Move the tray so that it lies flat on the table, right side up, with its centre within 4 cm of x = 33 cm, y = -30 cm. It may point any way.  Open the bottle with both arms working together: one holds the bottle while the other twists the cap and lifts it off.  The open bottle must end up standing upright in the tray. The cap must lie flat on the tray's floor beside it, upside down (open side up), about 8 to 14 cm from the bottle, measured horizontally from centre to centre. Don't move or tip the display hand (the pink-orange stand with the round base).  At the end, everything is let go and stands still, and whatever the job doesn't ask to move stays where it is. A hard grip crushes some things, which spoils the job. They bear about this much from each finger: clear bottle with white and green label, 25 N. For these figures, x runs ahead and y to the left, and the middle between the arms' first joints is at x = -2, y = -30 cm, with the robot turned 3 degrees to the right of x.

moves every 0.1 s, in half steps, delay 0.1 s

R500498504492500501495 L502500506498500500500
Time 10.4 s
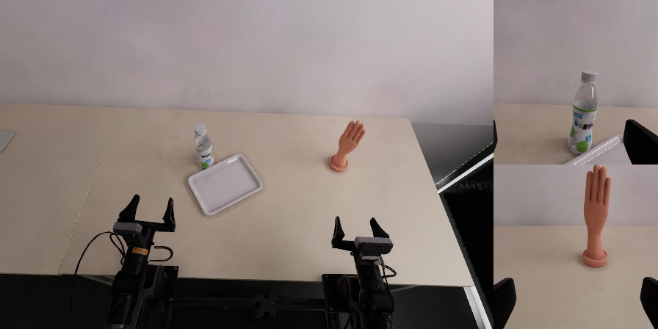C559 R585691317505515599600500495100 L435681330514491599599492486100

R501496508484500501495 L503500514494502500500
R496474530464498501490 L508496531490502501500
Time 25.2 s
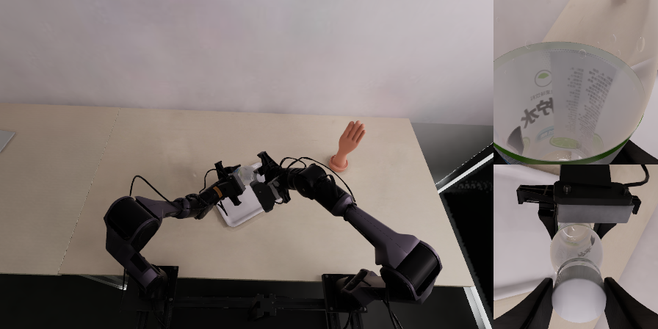C559 R513680348454576546450435557039 L501710368561536570542561433059

R531458484 L494500504
R529460488 L492504505
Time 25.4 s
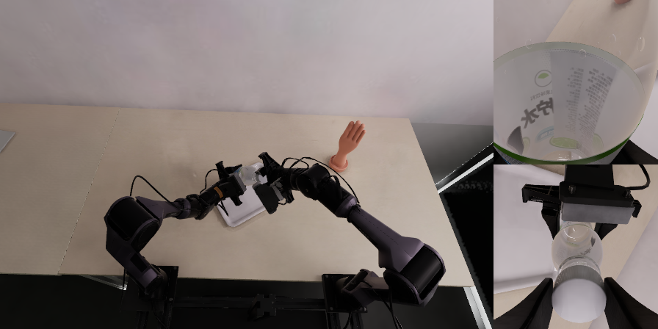C559 R515677346454576546448435556039 L502709367562534570542561433059

R520472494 L492506505
R512478501 L494506502
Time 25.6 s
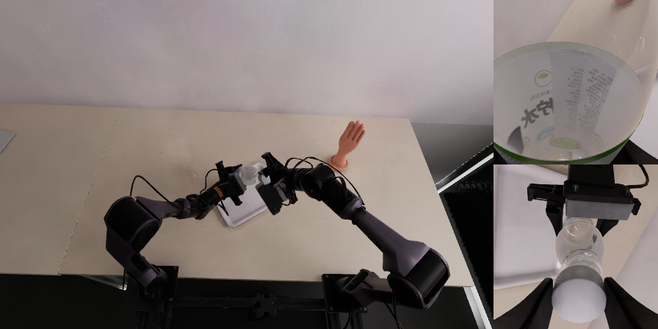C559 R516676345454576546448435556039 L502709367562534571542561433059

R510482503 L496506500
R508482503 L496504500
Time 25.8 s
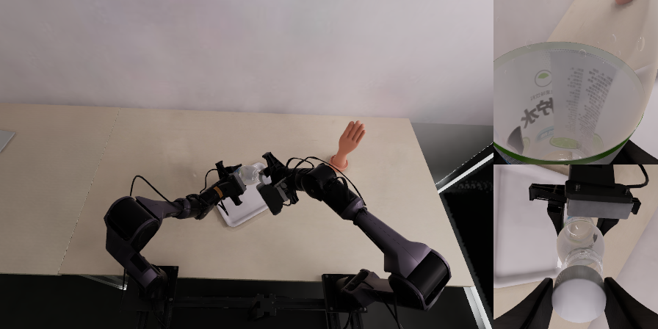C559 R517675344455577546448436556039 L501709368562534571542561433059

R508482503 L498504500
R508482503 L498504500
R506486504 L498504498
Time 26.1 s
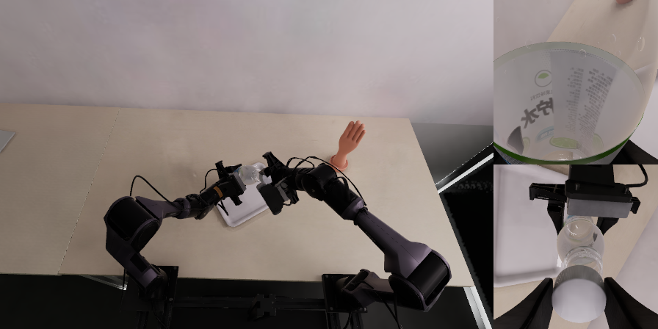C559 R517674344454576546448435556039 L501709368562534571543561433059

R504492504
R502496502
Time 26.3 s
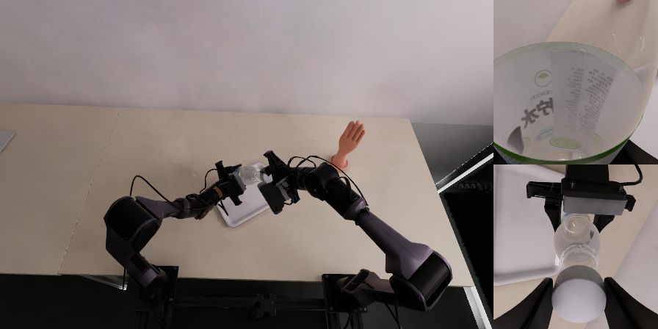C559 R517673345454576547449435556039 L501709368562535571542561433059

hold
hold
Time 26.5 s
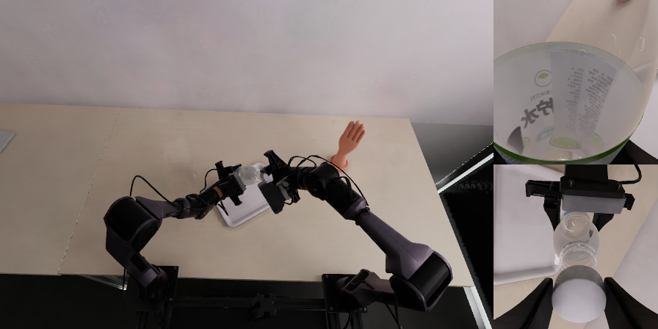C559 R518673345454576547449435556039 L501709368562535571542561433059

hold
hold
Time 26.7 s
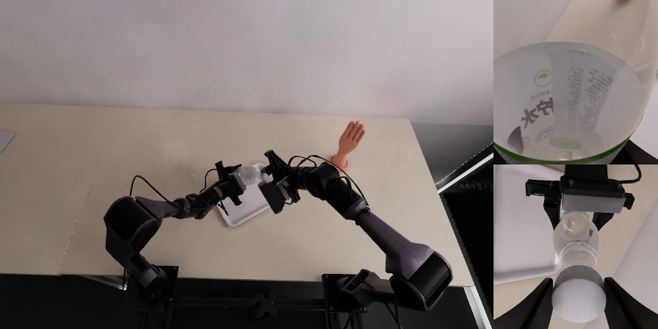C559 R518673345455576547449435556039 L501709368562535571542561433059

R498500496501506508490 L508504501493498492500
R498502494503512516490 L516506505487496485500
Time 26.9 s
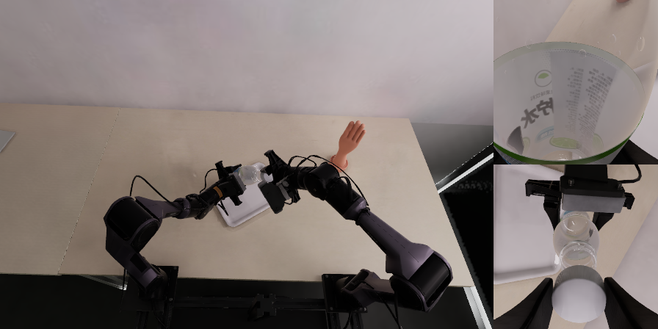C559 R518673345454576547449434556039 L501709368562535571543561433059

R493504487507522536490 L537508509471490466500
R488508479510530553490 L553516514456484453500
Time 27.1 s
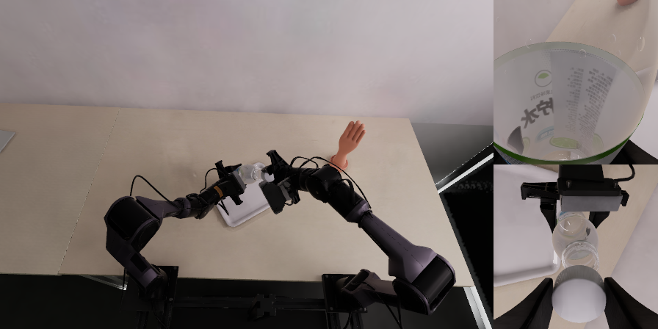C559 R518672344453572550456431558039 L502709368562534571547556432059

R482508473509532569490 L567520513447482442500
R480504471506532580490 L571524513441480438500
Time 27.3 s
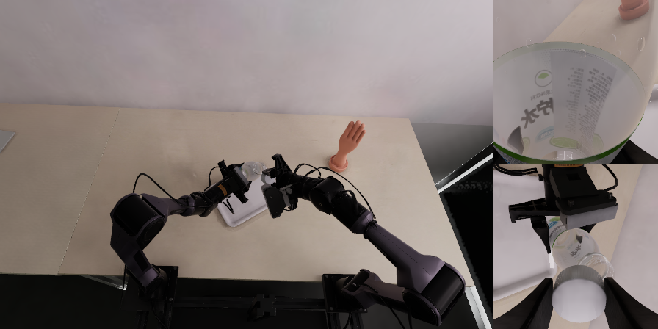C559 R518673342448564557472424559039 L506710370563534569556542428059

R480500469501524586490 L559532511450482446500
R484496475498522580490 L549538508458484455500
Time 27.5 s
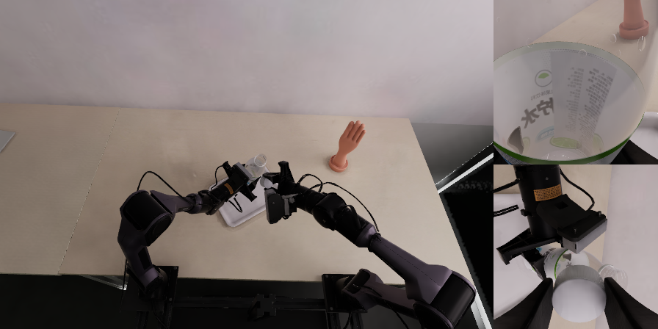C559 R517674340441551563493419559039 L512711371565534568565521427059

R486496479493510565490 L528528504474490472500
R486496477485502571490 L518524503487494483500
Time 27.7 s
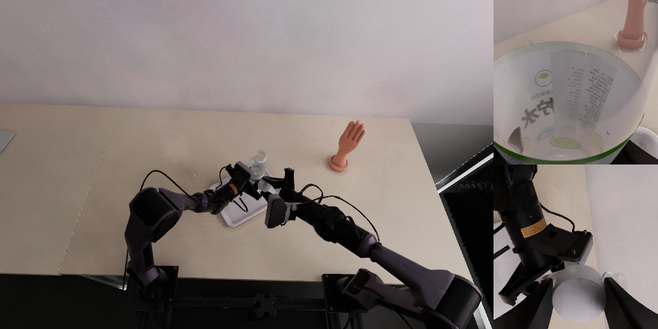C559 R516675338436538567515421559039 L515715372565535567570505429059

R481498465480494582490 L510526503495498490500
R478502456469486591490 L510528501500498494500
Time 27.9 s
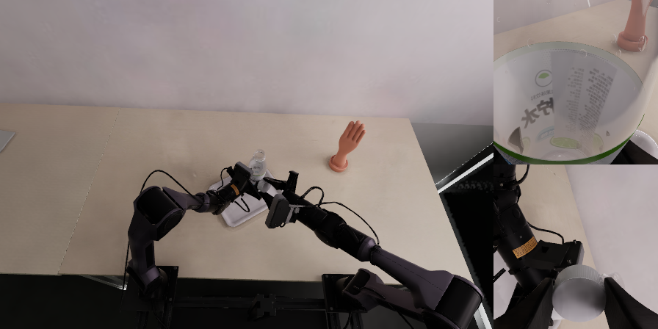C559 R515674336431527567530427561039 L515717372566535567571500430059

R483502459463484593490 L508526499
R485504465456480584490 L506520500
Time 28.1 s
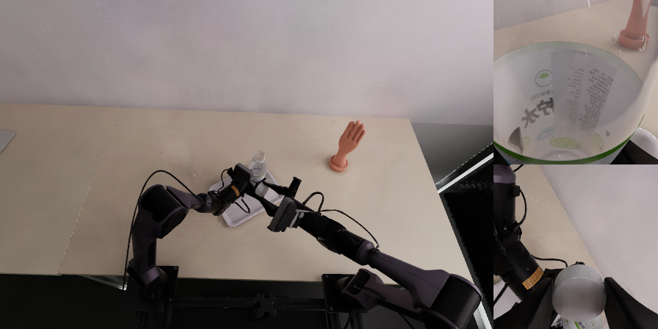C559 R514674333424514564546442567039 L516720372566535567572499430059

R487504467458478575490 L506518500
R492504475468482553490 L504514498
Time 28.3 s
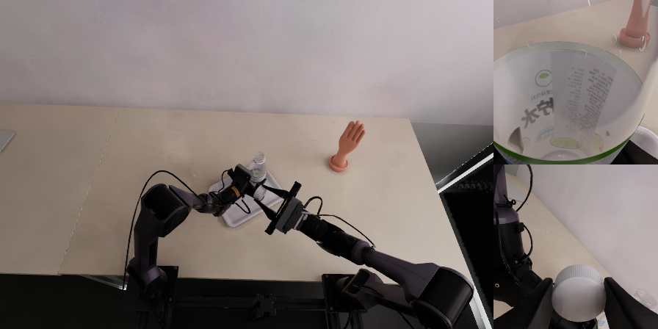C559 R513674331419502559554463575039 L516721372566535567572499430059

R497506482479488534490 L504510498
R499506490489494517490 L504508498
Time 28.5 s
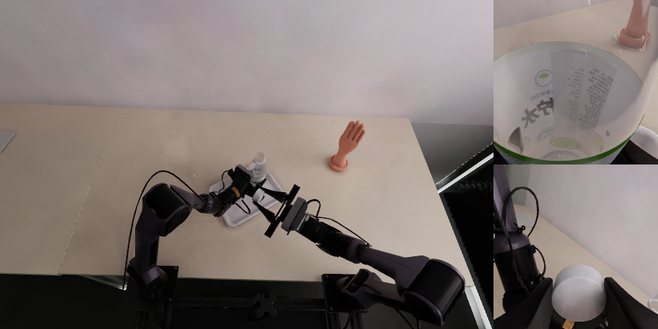C559 R512674329417495555555478581039 L516721372566534567572499430059

R502510494494496506490 L504508496
R502512496 L502504496500500498532
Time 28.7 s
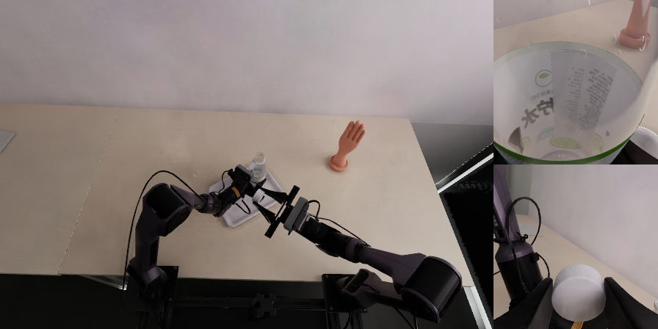C559 R512674328416492554555482582039 L516721372566534567572499430059

R502514498 L504500496500500498532
R502514498 L502500498498500500520
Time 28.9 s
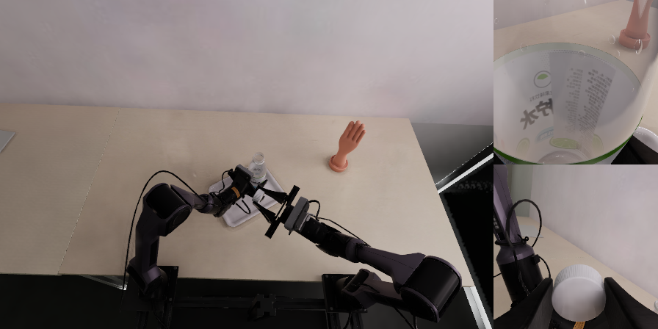C559 R512673328416492554554483582039 L516721372566533567572499430078

R502514498 L502502496
R500510498 L493498487
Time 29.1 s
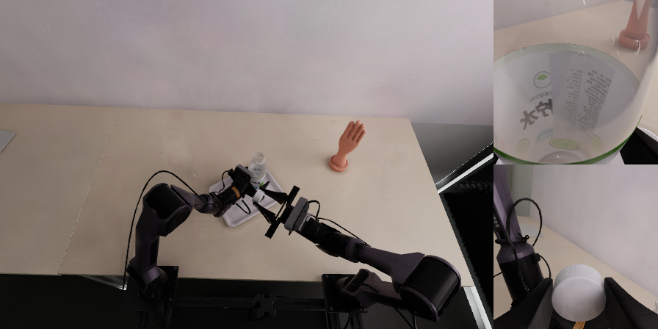C559 R512674328416492554554483582039 L516721372566533567572499430089

R500506500 L482494477
L462484455498500498500
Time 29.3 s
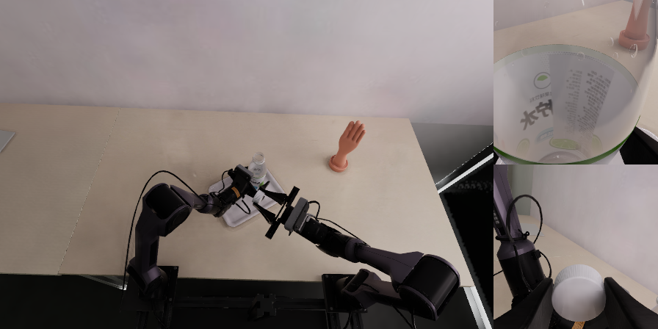C559 R512675328416493554554484583039 L516721372566533567572499430089

L445476436496500496500
L444456424486502479500
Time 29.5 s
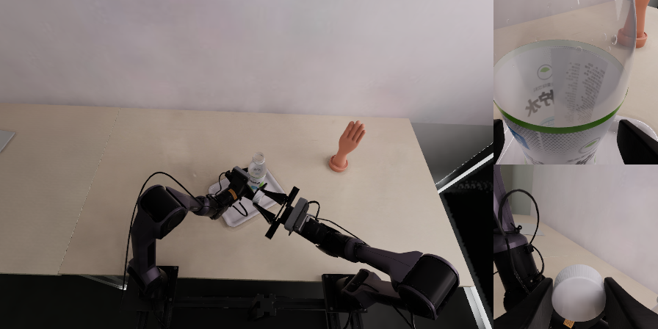C559 R512675328416493554554484583039 L512719368566534567572499430089

L451442418477502462500
L465428414461506441500
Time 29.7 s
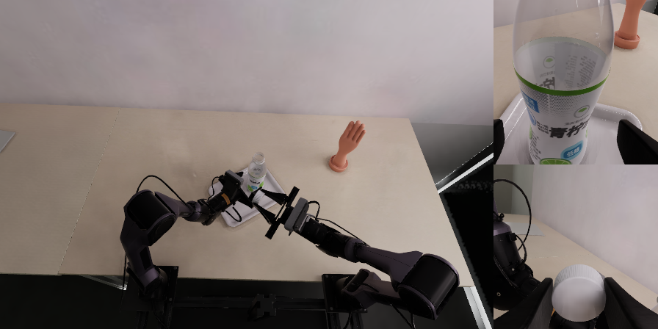C559 R512675328416493554554484583039 L508715362568533566572492431089

L475420416448508428500
L479416415440512422500
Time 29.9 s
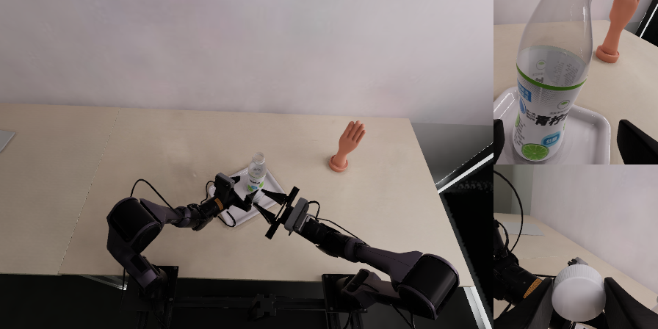C559 R512675328416493554554484583039 L505709355573528562568473432089

L481414411436516421500
L481416409432522425495
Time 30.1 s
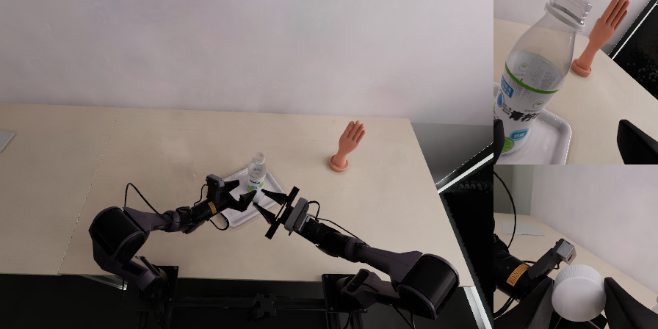C559 R512675328416493554554484583039 L503701349580520557558447438089

L483416409430526429495
L483418409431530437490
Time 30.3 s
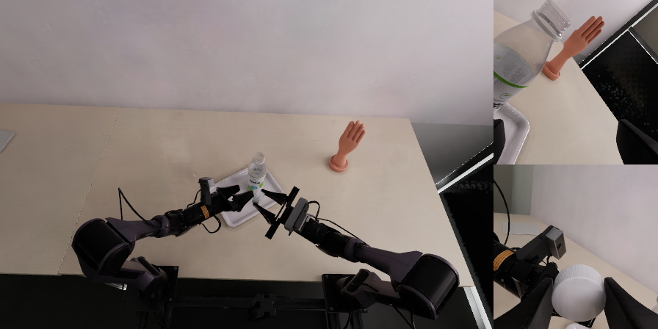C559 R512675328416493554554484583039 L502694342586511550541426447087

L483420409433532443490
L484434421444530456490
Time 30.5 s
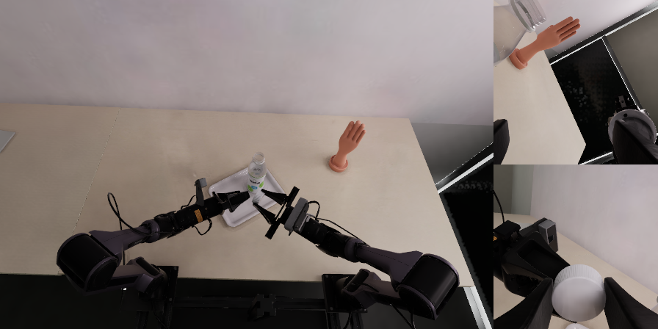C559 R512675328416493554554484583039 L501686335591503542522411460080

L487446431453526466491
L490470455468518480494
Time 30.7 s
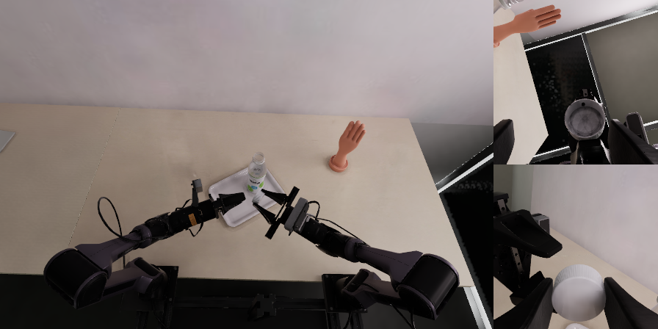C559 R512675328416493554554484583039 L499680329594497535507404473073

L494486472481510491500
L497500486492504497500
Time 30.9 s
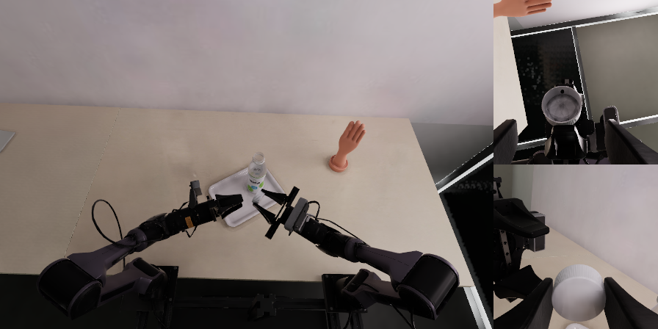C559 R512675328416493554554484583039 L499676326595494531500402481069

L499504492
L500506496
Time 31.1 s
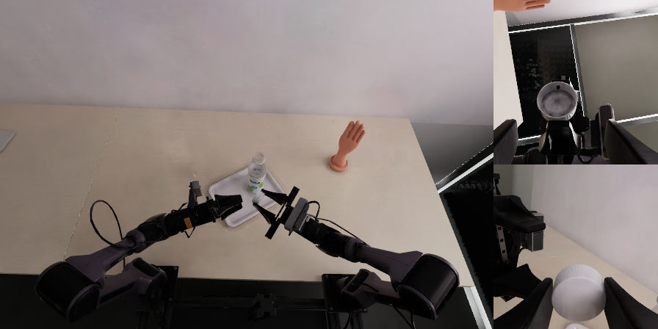C559 R512675328416493554554484583039 L499676325595494531499401483069

L498506498
L498506498
L498506498
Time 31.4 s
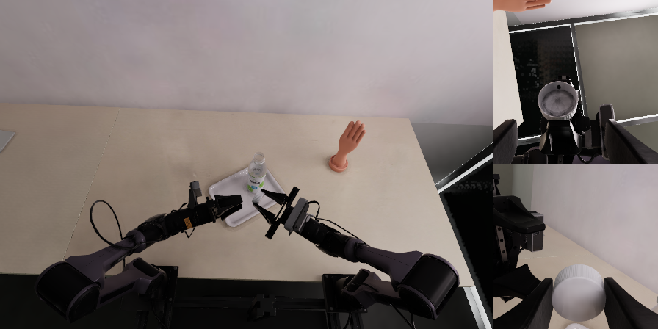C559 R512675328416493554554484583039 L499676325595494531499401484069

hold
hold
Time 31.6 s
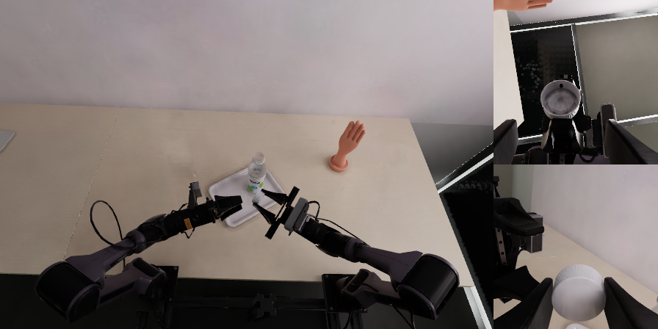C559 R512675328416493554554484583039 L498677325595494531499401484069

hold
hold
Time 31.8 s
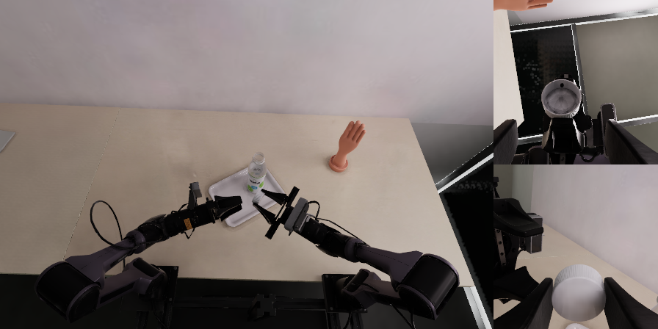C559 R512675328416493554554484583039 L498677325595494531499401484069

L508500505
L517500511
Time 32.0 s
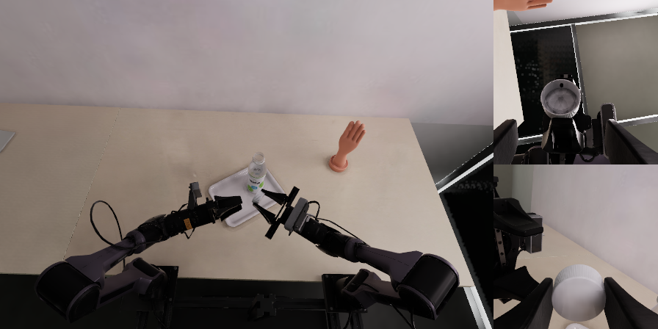C559 R512675328416493554554484583039 L498677325595494531499401484069

L533502517
L546500525
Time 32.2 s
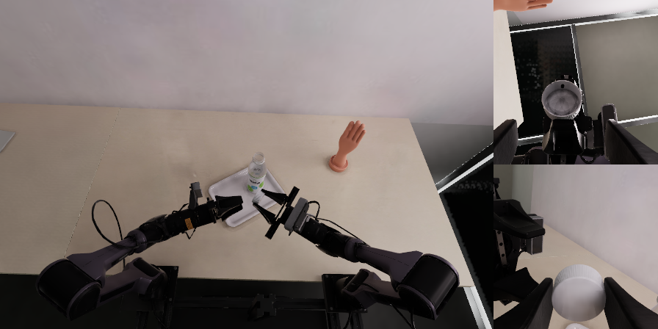C559 R512675328416493554554484583039 L500677325595494531499401484069

L552496526
L552496526
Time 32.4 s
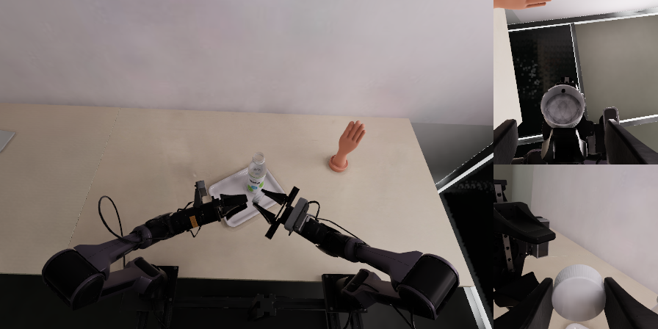C559 R512675328416493554554484583039 L503677326595493530498401484069

L542500521
L533500517
